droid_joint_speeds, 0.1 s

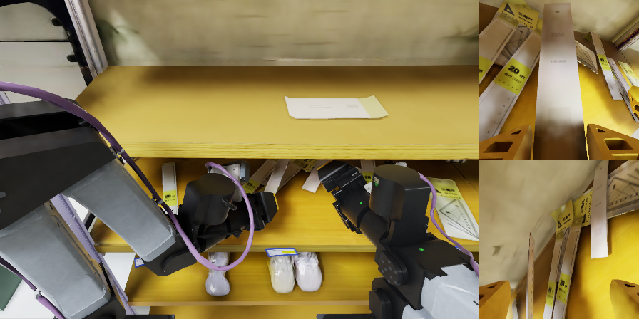R joints 9 24 2 3 -1 60, 251 -185 111, 93 17 -32, -19 -53 -83, 67. L joints -53 89 13 57 -9 -41, 236 -39 77, 69 -65 -32, -40 -72 57, 34. Camera -155 6 526, 76 1 -65, 0 -100 -1

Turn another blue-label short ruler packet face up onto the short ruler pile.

[0.82, 0.22, 0.05, 0.06, 0.62, 0.99, 0.27, -0.05, -0.10, -0.08, 0.05, 0.13, -0.69, 0.71]
